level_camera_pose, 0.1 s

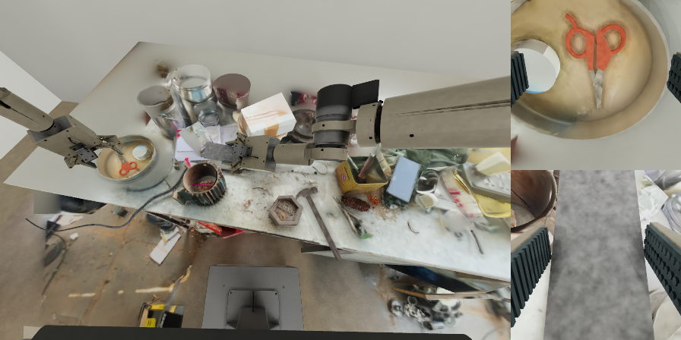R -83 425 282, -68 61 41, 17 -41 90, 54. L -476 458 281, -13 98 16, -77 0 -63, 75. Base. Head 0 62. Camera 572, 1 88 47, 100 -1 0
R479606321432561541517459590054 L381615320487598516423500437075 B500500500 E500500

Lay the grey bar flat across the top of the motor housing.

R470607317433563539526471592013
